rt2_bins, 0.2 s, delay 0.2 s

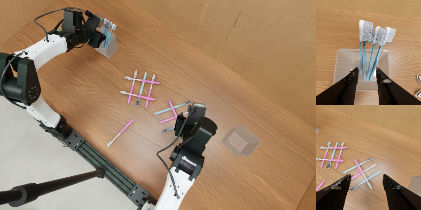R 365 -156 217, 62 35 -70, 48 -88 -2, 54. L 446 400 127, 67 3 -74, 7 -100 3, 35. Camera 170 -147 946, 21 15 -97, 62 -79 1

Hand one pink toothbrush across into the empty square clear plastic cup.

0 129 128 127 128 128 128 113 117 117 130 127 135 126 161
